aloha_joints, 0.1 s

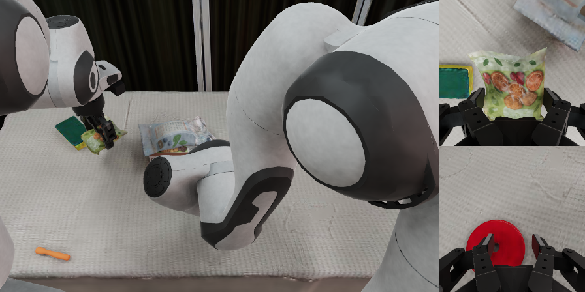R joints 28 12 13 -149 -62 138 112, 345 -54 47, 32 -44 -84, -86 -50 -6, 52. L joints -10 12 15 -135 -4 146 4, 507 302 108, -1 1 -100, -66 -75 0, 75. Camera -112 -25 837, 63 2 -77, 3 -100 0
[-0.175, 0.206, 0.269, -2.357, -0.065, 2.541, 0.073, 0.88, 0.492, 0.214, 0.223, -2.592, -1.074, 2.417, 1.953, 0.61]

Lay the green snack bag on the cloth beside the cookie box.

[-0.141, 0.330, 0.235, -2.330, -0.163, 2.646, 0.168, 0.41, 0.499, 0.245, 0.225, -2.573, -1.083, 2.412, 1.976, 0.61]
